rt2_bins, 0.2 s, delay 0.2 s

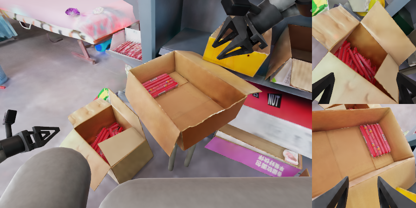R 452 -113 665, 19 60 -78, 93 13 33, 39. L 383 442 388, 74 -52 -42, -22 -78 58, 85. Base. Camera 64 58 864, 69 0 -72, -1 -100 0

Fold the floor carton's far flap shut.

0 128 128 128 128 128 128 141 128 128 128 128 128 128 10 129 135 124
